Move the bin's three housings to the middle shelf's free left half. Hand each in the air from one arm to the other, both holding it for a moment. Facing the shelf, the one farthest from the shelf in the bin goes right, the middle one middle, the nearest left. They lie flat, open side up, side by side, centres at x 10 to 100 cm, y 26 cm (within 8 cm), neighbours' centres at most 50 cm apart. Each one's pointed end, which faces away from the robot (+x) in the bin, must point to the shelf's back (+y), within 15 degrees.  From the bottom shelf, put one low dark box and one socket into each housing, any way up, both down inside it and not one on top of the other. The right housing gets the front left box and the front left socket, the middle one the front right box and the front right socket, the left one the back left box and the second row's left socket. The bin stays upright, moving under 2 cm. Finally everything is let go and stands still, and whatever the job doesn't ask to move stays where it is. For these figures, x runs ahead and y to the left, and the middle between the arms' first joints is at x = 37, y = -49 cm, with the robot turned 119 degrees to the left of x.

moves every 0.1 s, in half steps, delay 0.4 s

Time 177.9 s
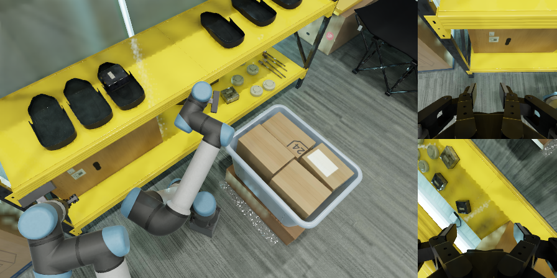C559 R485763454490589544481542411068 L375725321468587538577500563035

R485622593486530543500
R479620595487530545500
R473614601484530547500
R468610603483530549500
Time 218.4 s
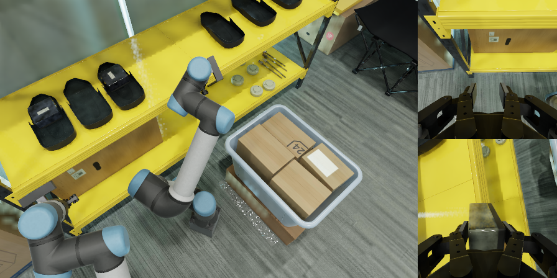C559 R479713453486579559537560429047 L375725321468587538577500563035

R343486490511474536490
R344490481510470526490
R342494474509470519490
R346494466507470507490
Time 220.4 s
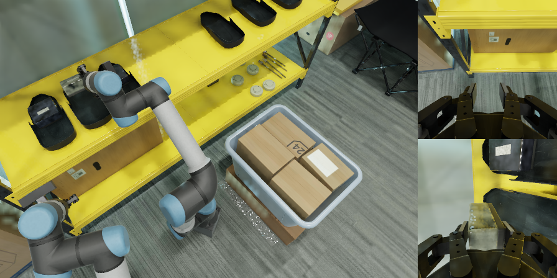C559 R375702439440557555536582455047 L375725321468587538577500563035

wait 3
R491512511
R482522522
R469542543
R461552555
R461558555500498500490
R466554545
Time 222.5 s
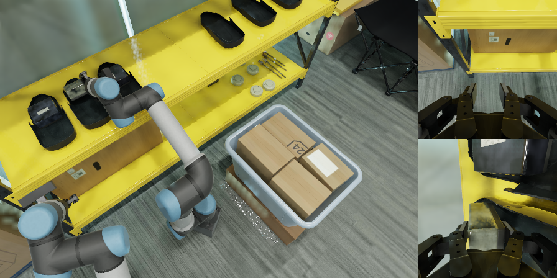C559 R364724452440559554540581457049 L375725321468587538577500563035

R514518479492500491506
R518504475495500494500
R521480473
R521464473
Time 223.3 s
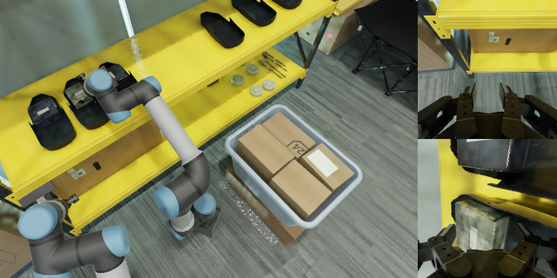C559 R368725446449573545554568451085 L375725321468587538577500563035

R507478490
R515458484
R535430473497500500500
R549424471
R592448475490498498500
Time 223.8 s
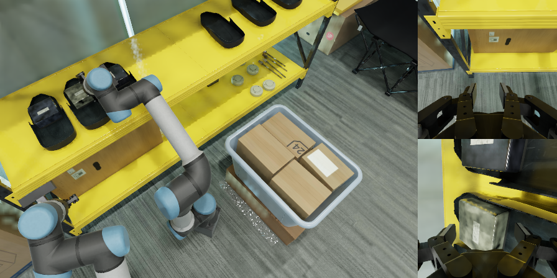C559 R369723445449573545554568451085 L375725321468587538577500563035

R621482483486498497500
R646510490483498497500
R646520493486500497500
R646536496490502495500
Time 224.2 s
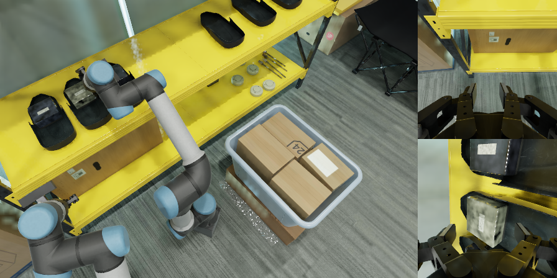C559 R376712440449574544555567450085 L375725321468587538577500563035

R643544498496504493500
R640554501500506489500
R639558503503506486500
R639562503503508483500
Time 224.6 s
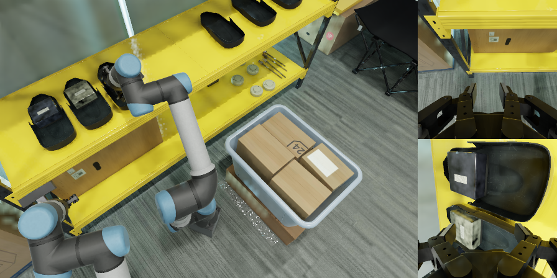C559 R404714438451579536557561444085 L375725321468587538577500563035

R637562501505508482500
R637564501504510477500
R637566501501508475500
R636570502495508472500
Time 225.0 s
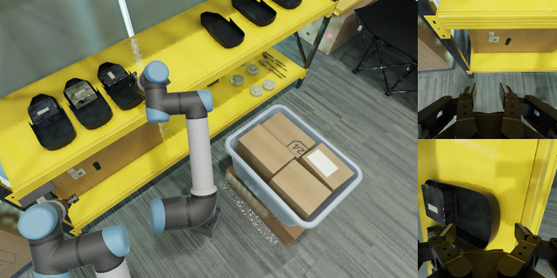C559 R430723439459582539559557443085 L375725321468587538577500563035

R634572504493506471500
R630580508491506473500
R627586513488504475500
R616596526485504481500
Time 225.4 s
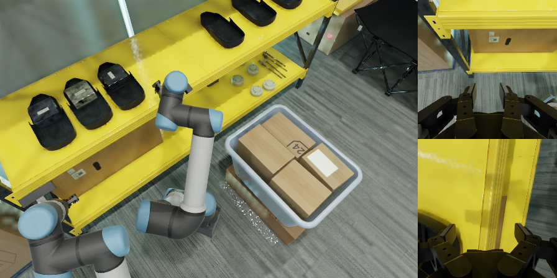C559 R454735439474587542564548440085 L375725321468587538577500563035

R608598537484502485500
R596606550488504492500
R588608560489506497500
R577612571493508504500
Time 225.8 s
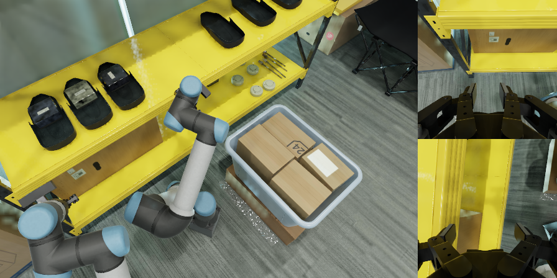C559 R475747441488592538568535436085 L375725321468587538577500563035

R569612578493508507500
R560612586497508511500
R554612591497510514500
R546610597501510516500
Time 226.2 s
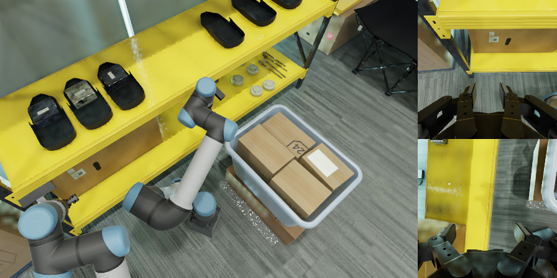C559 R493768451494595531568526431085 L375725321468587538577500563035

R543608599501510516500
R536606603504508516500
R536604606504508516500
R530604609504506516500
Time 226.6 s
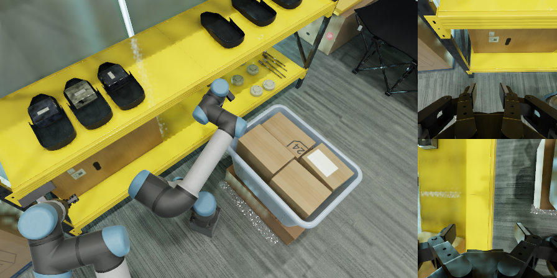C559 R503787467489595530562530427085 L375725321468587538577500563035

R528602610505504514500
R524600611505502512500
R523598613504502507500
R522596616501500501500
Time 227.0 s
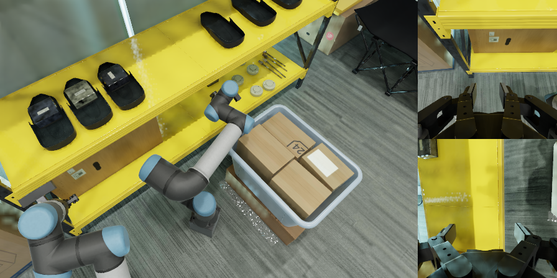C559 R510805486482592534555538425085 L375725321468587538577500563035

R524594617500498497500
R525592618496496487500
R528590619494496479500
R529584623491496467500
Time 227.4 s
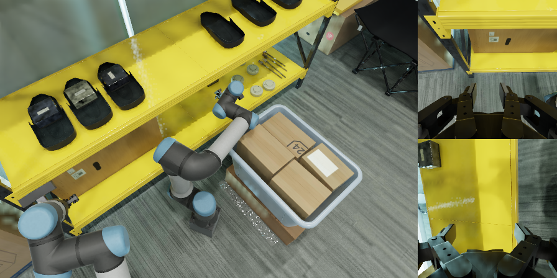C559 R514820504478591536552542426085 L375725321468587538577500563035

R532582623492496461500
R533576627493498457500
R535574629496500455500
R535568632502502455500
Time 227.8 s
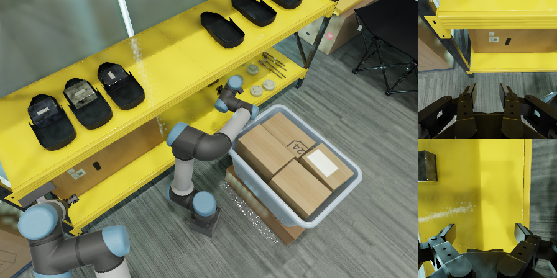C559 R519837528488593533559534426085 L375725321468587538577500563035

R535566632505502455500
R533562633509504456500
R533560636512504457500
R532554634517506460500
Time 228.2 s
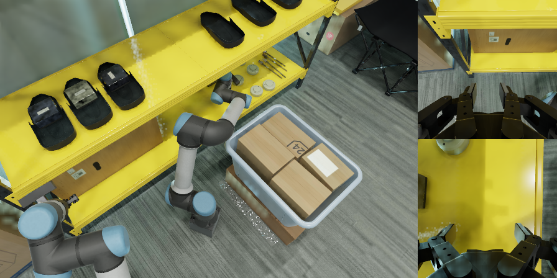C559 R525850552515594531566514426085 L375725321468587538577500563035

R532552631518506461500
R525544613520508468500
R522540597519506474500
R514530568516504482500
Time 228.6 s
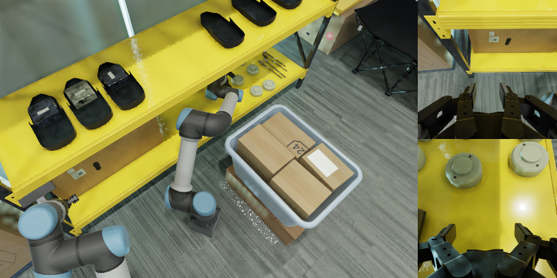C559 R532859576540584537566502425085 L375725321468587538577500563035

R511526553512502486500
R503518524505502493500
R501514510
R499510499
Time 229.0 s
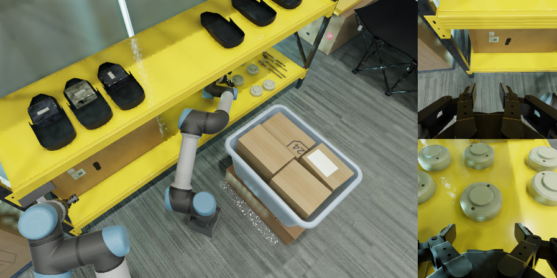C559 R536865595556570545563500422085 L375725321468587538577500563035

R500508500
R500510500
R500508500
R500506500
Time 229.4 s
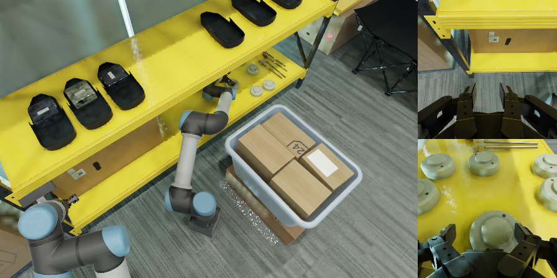C559 R537866598558567546562500422085 L375725321468587538577500563035

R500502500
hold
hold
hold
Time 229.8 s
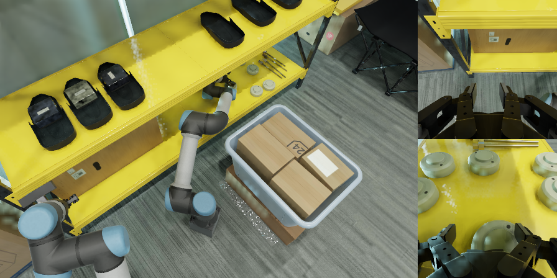C559 R537867598558567546562500422085 L375725321468587538577500563035

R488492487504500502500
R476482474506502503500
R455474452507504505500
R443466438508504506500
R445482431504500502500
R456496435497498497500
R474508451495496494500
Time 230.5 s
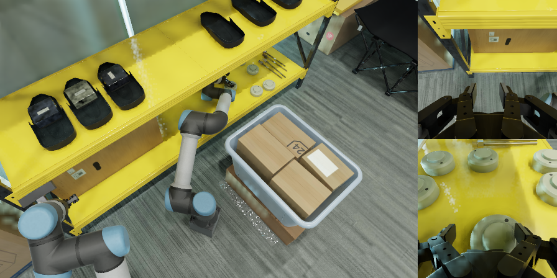C559 R533866594557567547561502421085 L375725321468587538577500563035

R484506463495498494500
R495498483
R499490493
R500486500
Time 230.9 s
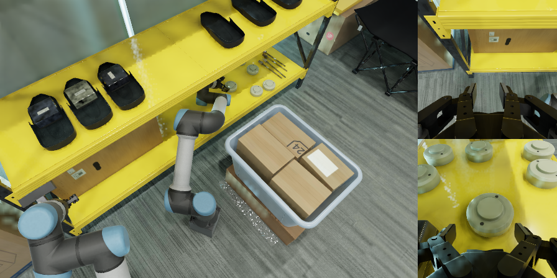C559 R524867582558568546562501421085 L375725321468587538577500563035

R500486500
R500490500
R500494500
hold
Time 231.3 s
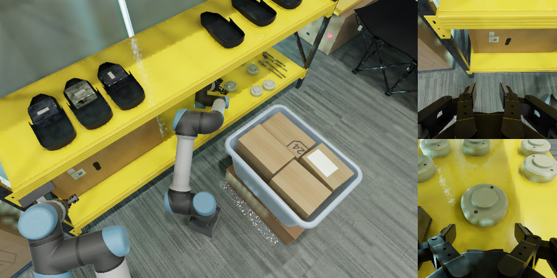C559 R524868580558567545562499422085 L375725321468587538577500563035

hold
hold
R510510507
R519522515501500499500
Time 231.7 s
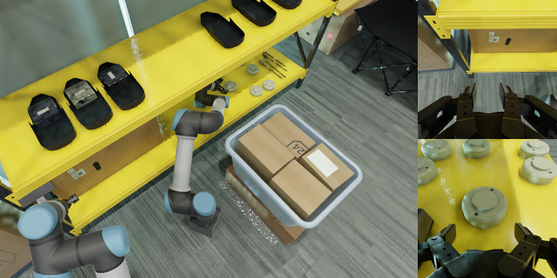C559 R524867580558567546562500422085 L375725321468587538577500563035

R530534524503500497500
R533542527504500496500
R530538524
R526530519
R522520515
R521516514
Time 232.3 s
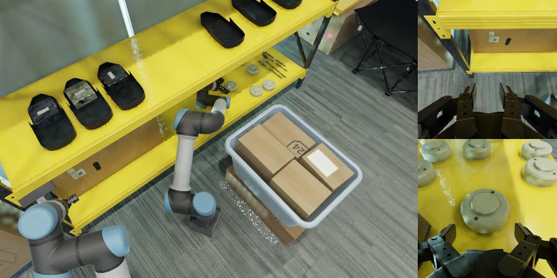C559 R528870584559565547562500422085 L375725321468587538577500563035

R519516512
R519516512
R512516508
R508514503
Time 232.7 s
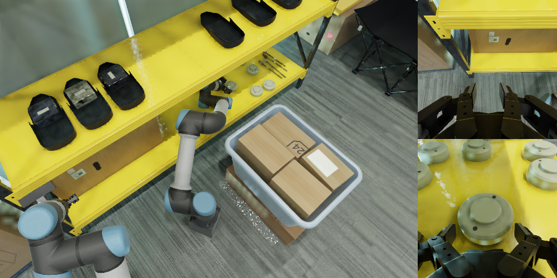C559 R531872586560564548562501422085 L375725321468587538577500563035

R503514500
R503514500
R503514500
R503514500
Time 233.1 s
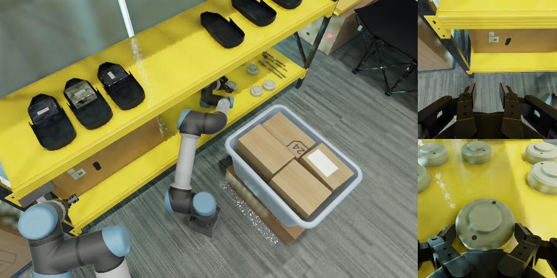C559 R534872588560564548562501422085 L375725321468587538577500563035

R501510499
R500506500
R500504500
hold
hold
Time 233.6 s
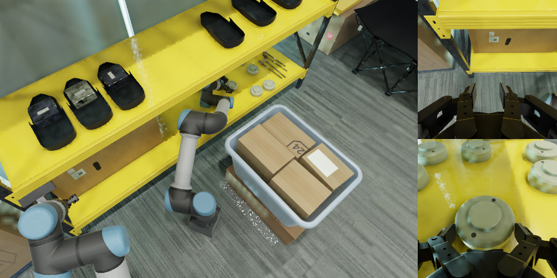C559 R534873588560564548562500422085 L375725321468587538577500563035

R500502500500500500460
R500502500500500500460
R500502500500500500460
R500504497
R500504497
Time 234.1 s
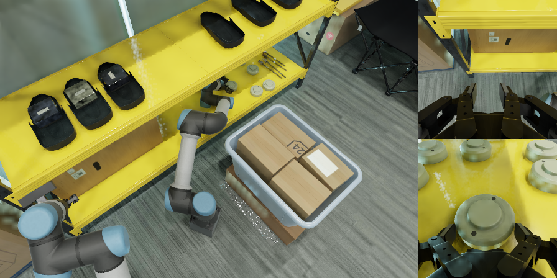C559 R534874588560565548562500422084 L375725321468587538577500563035

R500502500
R500504500
hold
hold
hold
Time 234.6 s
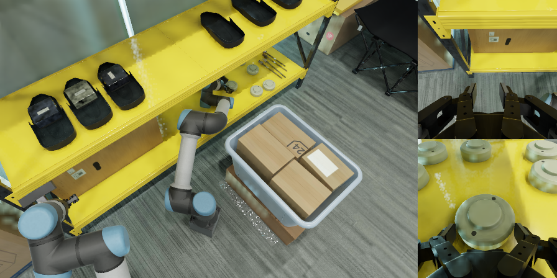C559 R534874588560564548562501422083 L375725321468587538577500563035

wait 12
R490484490
R481466482497500503490
R469448469494498505490
R466434463493496507490
R463430433485490514490
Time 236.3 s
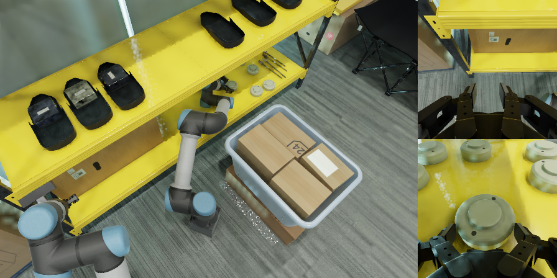C559 R534874588560564548562500422083 L375725321468587538577500563035

R464432411479486519490
R461432384475478526490
R462430374475476529490
R461426367476474533490
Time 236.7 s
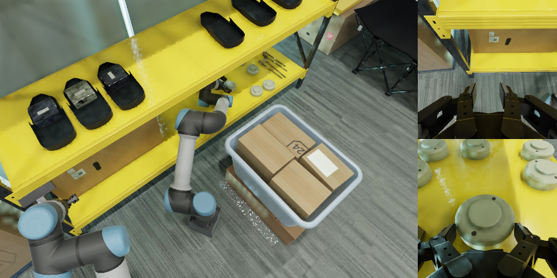C559 R528867581556570545564498423083 L375725321468587538577500563035

R461426367480476535490
R460424368487478536490
R460422368493480537490
R460418371500482538490
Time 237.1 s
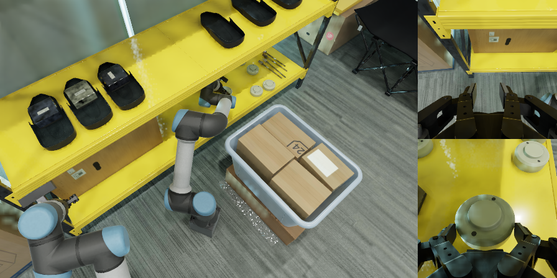C559 R522859561538584538573498432083 L375725321468587538577500563035

R460416371504482540490
R461414373510484537490
R461412375514486536490
R462410377515488527490
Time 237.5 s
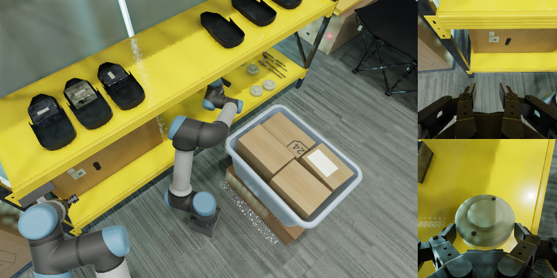C559 R514847534509594533582512443083 L375725321468587538577500563035

R464408378513490520490
R465404380511490509490
R464404381510492505490
R463402384507490496490
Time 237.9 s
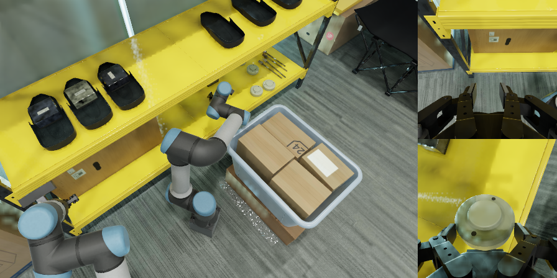C559 R507833511483591538581535452083 L375725321468587538577500563035

R463402384507492490490
R463400384505490482490
R462400385504488477490
R459398388501484472490
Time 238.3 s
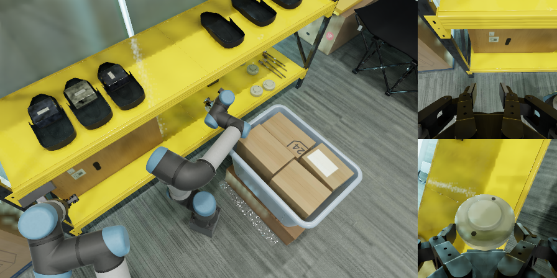C559 R500817490477588541581541458083 L375725321468587538577500563035

R459394391500482467490
R456392394499478460490
R455390395496476457490
R449388400497472456490
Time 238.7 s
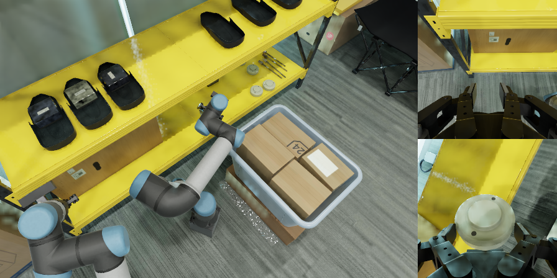C559 R494803471483590541587533464083 L375725321468587538577500563035

R447384402496470457490
R443384406497466459490
R440384409499464460490
R434384414501462463490
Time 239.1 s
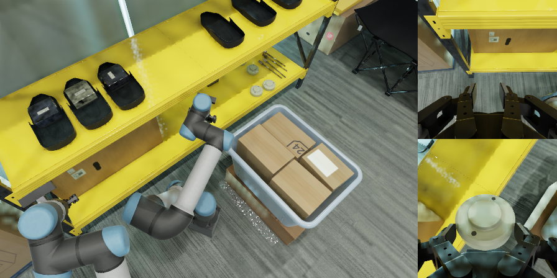C559 R486783450501593536597507478083 L375725321468587538577500563035

R431382417504460466490
R425384419508458473490
R421388423509458478490
R412392429512458486490
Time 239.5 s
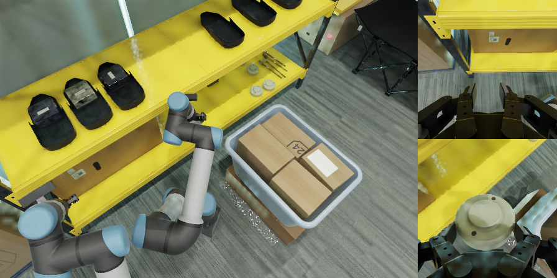C559 R476766436515592535599485497083 L375725321468587538577500563035

R405394433513460491490
R398402437515462502490
R392406439515464508490
R385416443515466516490
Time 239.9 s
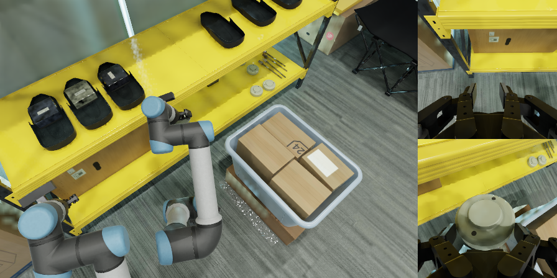C559 R460744421520588544591467524083 L375725321468587538577500563035

R378420444512470519490
R372430450509474524490
R369434452506478524490
R366442455505482526490
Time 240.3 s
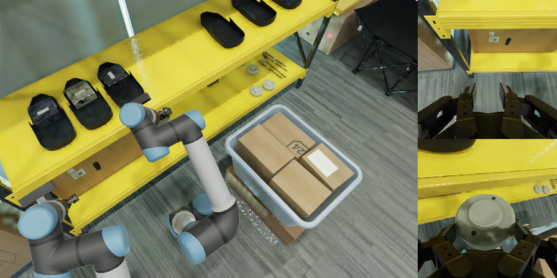C559 R443730412508584553585467540083 L375725321468587538577500563035

R363446455502484526490
R360454458499488523490
R359460459498490521490
R359468462496494520490
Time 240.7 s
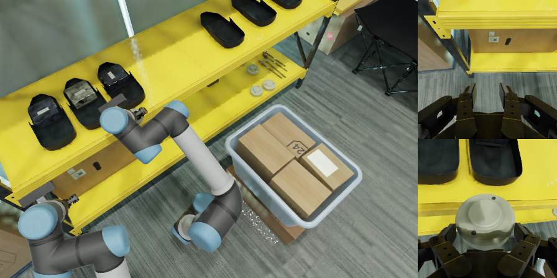C559 R420719403488581557582476552083 L375725321468587538577500563035

R358472465495494518490
R360480466495496515490
R361484468497498514490
R381490471497500511490
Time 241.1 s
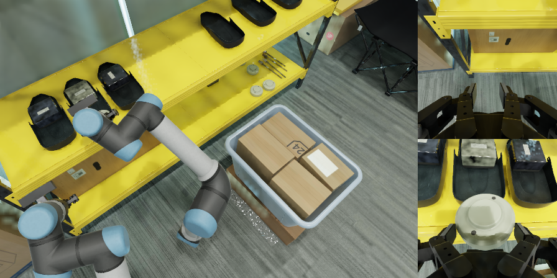C559 R393712396474580554580487558083 L375725321468587538577500563035

R398490478498500510490
R430490483498500507490
R448490488500500508490
R479490492
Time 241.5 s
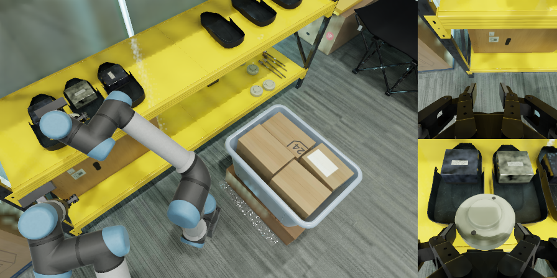C559 R367710391466579551580495560083 L375725321468587538577500563035

R493492495
R504490496
R506490497
R506490497
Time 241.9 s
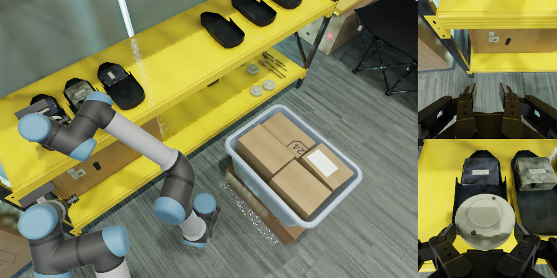C559 R353711388463578550580500560083 L375725321468587538577500563035

R506490497
R506490497
R504494499
R503496500
hold
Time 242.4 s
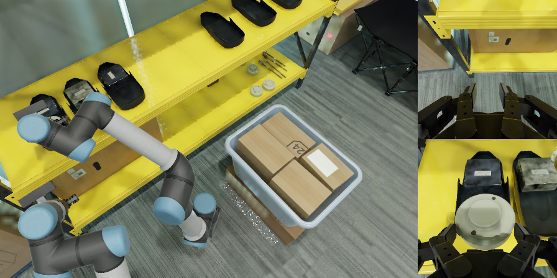C559 R353710388462578550580500560083 L375725321468587538577500563035

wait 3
R491514511
R479530522
R466552537
R459562544
R467560538
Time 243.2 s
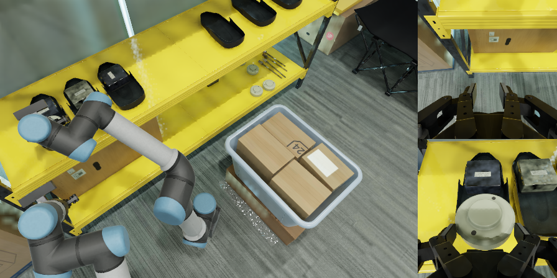C559 R353710388462578550580500560083 L375725321468587538577500563035

R476552527
R487546515
R490546512
R494542508
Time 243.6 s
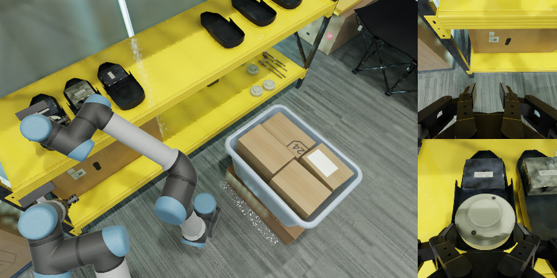C559 R347720395462577550580500560083 L375725321468587538577500563035

R495538507
R497524503
R499510501
R500502500499502499514
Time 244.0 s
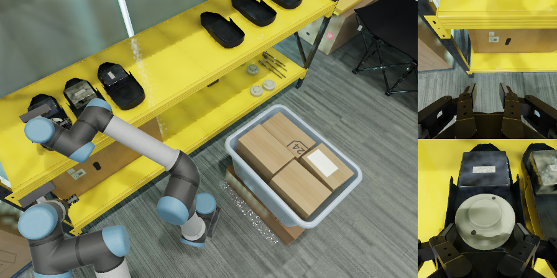C559 R345727397462577550580500560083 L375725321468587538577500563035

hold
hold
R499504501
hold
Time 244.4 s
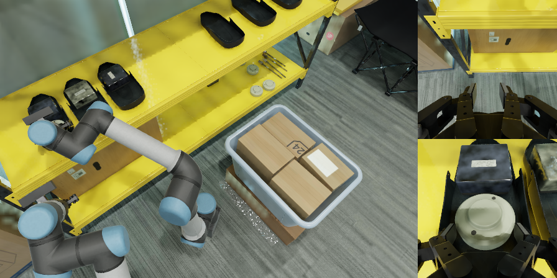C559 R345730398462578550580500560083 L375725321468587538577500563035

hold
hold
hold
hold
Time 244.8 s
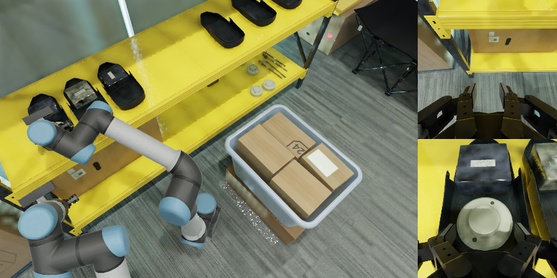C559 R345730398462578550580500560085 L375725321468587538577500563035

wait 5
R506478492
R512456483
R529434476
R542430472500498497500
R581454485495494491500
R613482499492490486500
R642514515489490483500
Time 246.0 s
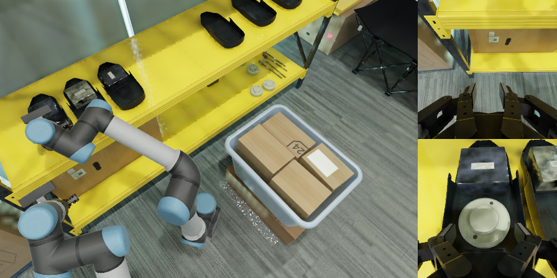C559 R347725396463578550580500559085 L375725321468587538577500563035

R649522517489490483500
R651536521488494487500
R648540524486496488500
R643550528485502492500
